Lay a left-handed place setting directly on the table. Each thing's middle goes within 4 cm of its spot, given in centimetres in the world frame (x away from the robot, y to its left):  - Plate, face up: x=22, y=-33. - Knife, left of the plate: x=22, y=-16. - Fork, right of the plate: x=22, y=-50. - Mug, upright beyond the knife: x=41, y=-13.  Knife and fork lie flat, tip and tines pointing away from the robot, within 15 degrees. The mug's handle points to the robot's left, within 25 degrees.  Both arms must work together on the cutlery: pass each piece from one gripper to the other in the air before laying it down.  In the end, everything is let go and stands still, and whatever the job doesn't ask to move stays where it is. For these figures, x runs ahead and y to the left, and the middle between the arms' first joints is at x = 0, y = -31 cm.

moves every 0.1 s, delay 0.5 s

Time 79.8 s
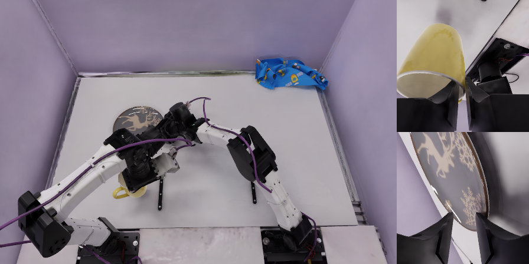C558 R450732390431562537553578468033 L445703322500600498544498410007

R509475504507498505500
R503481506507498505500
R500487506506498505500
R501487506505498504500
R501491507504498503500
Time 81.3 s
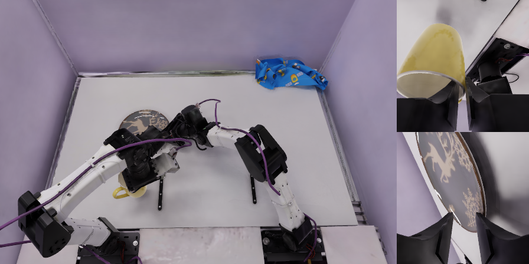C558 R458731388428558538551581471033 L445703322500600498544498410007

R505507502
R505507502
R505507502
R505507502
R505507502
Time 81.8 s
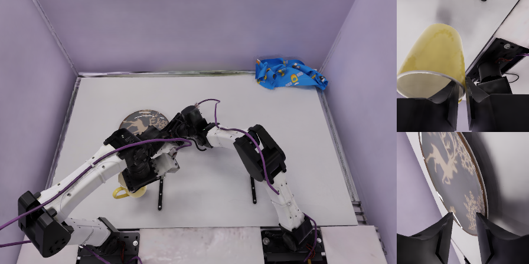C558 R457731389427556539550583473033 L445703322500600498544498410007

R505507502
R505507502
R504502501
R503497501
R502493501
R501489500
R500484501
R499480500
R499481501
R500481502
R501481503
R500481503
R500481503
R500481503
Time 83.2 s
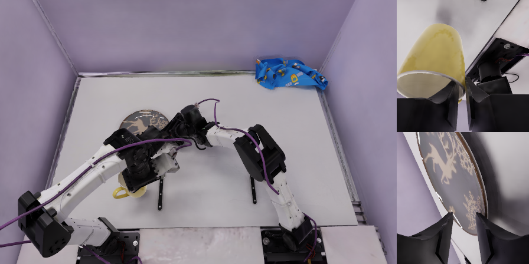C558 R457732389428559538551581471033 L445703322500600498544498410007

R500481503
R499482503503500501500
R499482503503500502500
R497482504504500503500
R496483504504499504500
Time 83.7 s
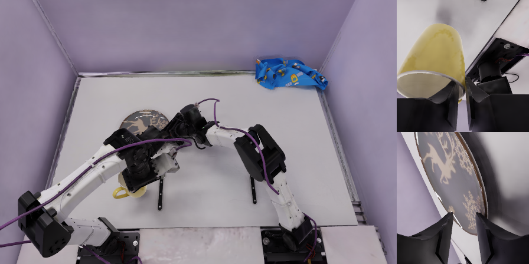C558 R457732389429560537552580470033 L445703322500600498544498410007

R494484504504499504500
R494484504504499505500
R494484504504499505500
R494485504504499505500
R494485504504499505500
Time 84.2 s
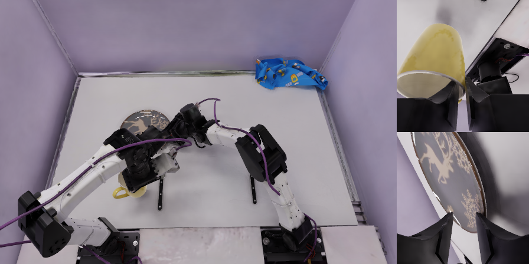C558 R459731388431563537554578468033 L445703322500600498544498410007

R494487504503499504500
R496491503503500503500
R497494502
R498497501
hold
hold
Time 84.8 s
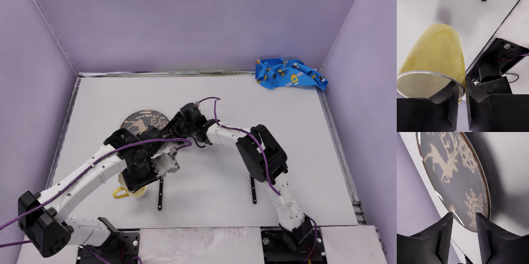C558 R458729389430561538553580471034 L445703322500600498544498410007

R501502499
R501502499
R501502499
R501502499
R501502499
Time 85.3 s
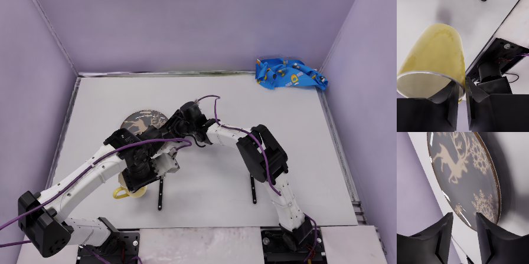C558 R457727390429558540551581472034 L445703322500600498544498410007

R508501495
R514499491
R521498487
R523498485
R524500487
R525503488
R519512491
R512520494
R506520497
R503523497
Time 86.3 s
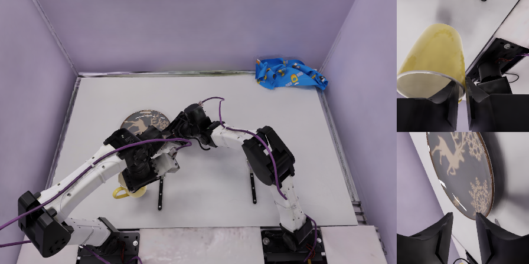C558 R463724385429558540551581472034 L445703322500600498544498410007

R503526498498498499500
R503531497497498498500
R504533497496498497500
R505537496495498497500
R505542496495498496500
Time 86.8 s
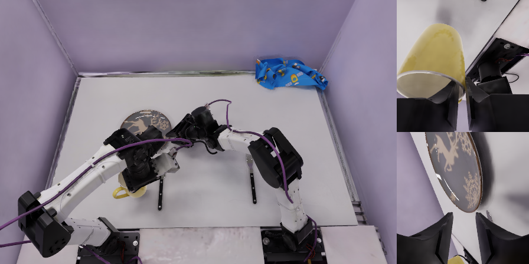C558 R466724383429556542550583473034 L445703322500600498544498410007

R505545495494498496500
R506547495494499495500
R506543495494499495500
R506539495494499496500
R506536495495499496500
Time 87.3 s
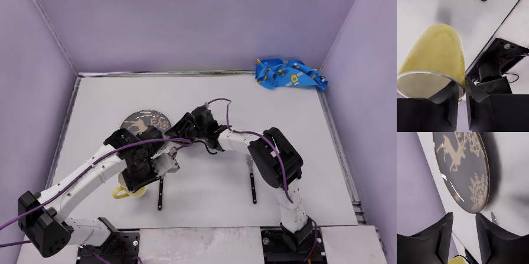C558 R465723384427553543548585476034 L445703322500600498544498410007

R506535495495499496500
R507536495494499495500
R507536494494499495500
R507534494494499495500
R506524495496499497500
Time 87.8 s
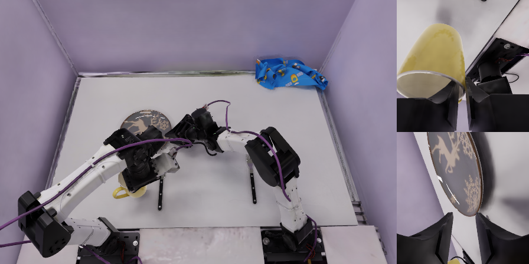C558 R465726384427554542548584476034 L445703322500600498544498410007

R502509499
hold
hold
hold
hold
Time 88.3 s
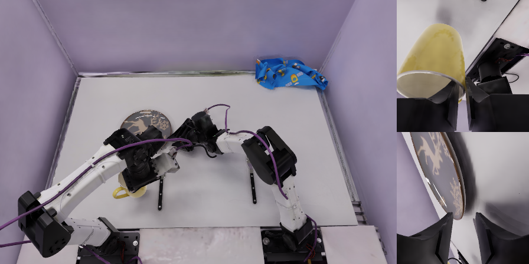C558 R467735383429559539551581472034 L445703322500600498544498410007

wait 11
R496500503
R493501505
R490502507
R489502507
R489502506
R490502505
R490503505498501498500
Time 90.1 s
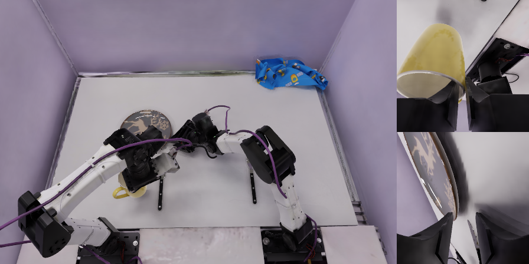C558 R467735384428558539551582473034 L445703322500600498544498410007

R490503503498501498500
R493502501498501498500
R493502499498501497500
R492502498497501497500
R491502499498501498500
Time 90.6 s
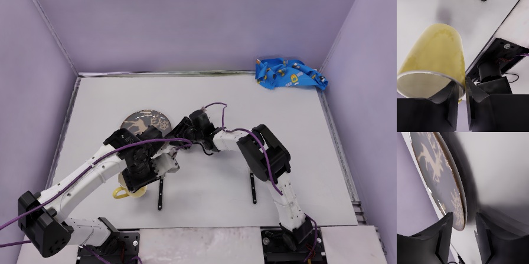C558 R463735388427556540550583474034 L445703322500600498544498410007

R490502499498501498500
R491502500498501498500
R492502500498502498500
R494502498498502498500
R497502497498502498500
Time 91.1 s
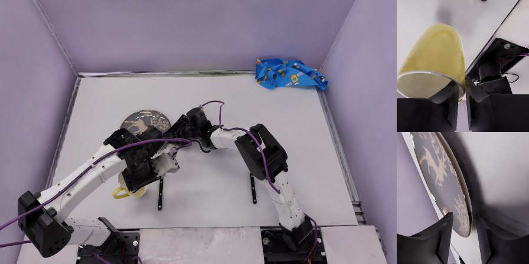C558 R460735389427556539550583474034 L445703322500600498544498410007

R497502497498502498500
R497502497498502498500
R498502497498502498500
R499502498
R501502499
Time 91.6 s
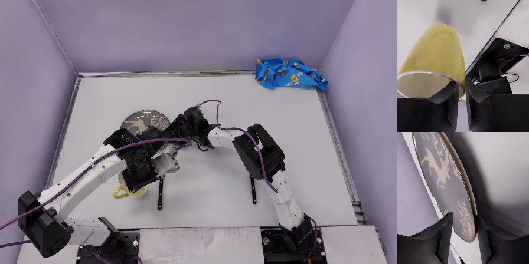C558 R459735390427556539550583474034 L445703322500600498544498410007

R502502500
R502502500
R502502500
R502502500
R502502500
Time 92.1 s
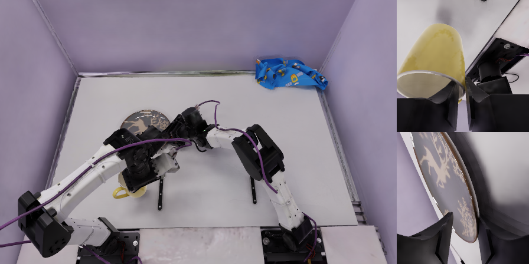C558 R458735389428558539551582473034 L445703322500600498544498410007

R501502500
R501502500
R502502500
R501502500
R501502500
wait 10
R503503499500500500467
R504505498500500500467
R504504497500499501479
R504502496501499502494
R504502496501499502493
R503502495501498502493
